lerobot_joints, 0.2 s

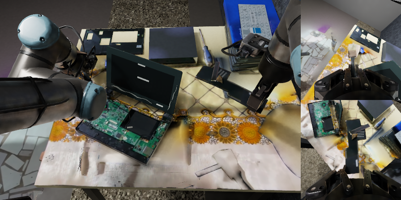R joints 79 -103 126 -113 -88 -241, 389 -229 178, 2 3 -100, 77 -64 0, 54. L joints 69 -83 130 -161 -81 133, 546 273 113, 43 0 -90, 42 -88 20, 20. Camera 1 4 716, 59 7 -81, 4 -100 -6
{"right_j1.pos": 79.0, "right_j2.pos": -103.3, "right_j3.pos": 125.8, "right_j4.pos": -113.5, "right_j5.pos": -88.0, "right_j6.pos": -241.4, "right_grip.pos": 62, "left_j1.pos": 68.9, "left_j2.pos": -82.5, "left_j3.pos": 129.8, "left_j4.pos": -160.9, "left_j5.pos": -81.3, "left_j6.pos": 132.5, "left_grip.pos": 22}

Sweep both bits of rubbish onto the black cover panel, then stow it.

{"right_j1.pos": 79.0, "right_j2.pos": -103.3, "right_j3.pos": 125.8, "right_j4.pos": -113.5, "right_j5.pos": -88.0, "right_j6.pos": -241.4, "right_grip.pos": 17, "left_j1.pos": 68.5, "left_j2.pos": -72.2, "left_j3.pos": 134.4, "left_j4.pos": -179.4, "left_j5.pos": -72.5, "left_j6.pos": 143.1, "left_grip.pos": 0}
